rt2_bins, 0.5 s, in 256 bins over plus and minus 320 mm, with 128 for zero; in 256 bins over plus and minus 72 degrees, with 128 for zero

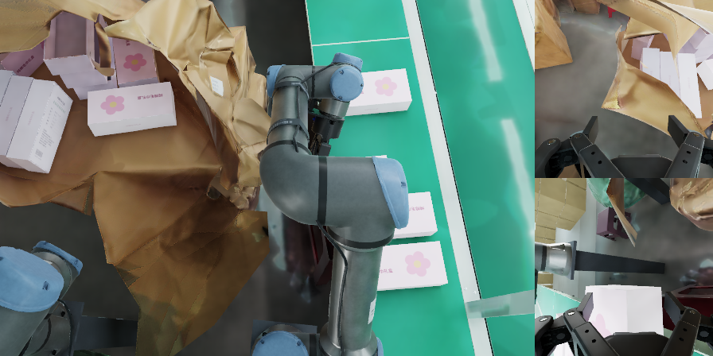R 470 -344 33, -78 22 -58, 61 10 -79, 88. L 372 540 426, 48 3 -87, 3 -100 -2, 87. Camera 55 -333 1228, 31 9 -95, 10 -99 -6

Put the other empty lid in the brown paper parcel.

0 126 128 126 128 128 128 0 128 128 128 128 128 128 1
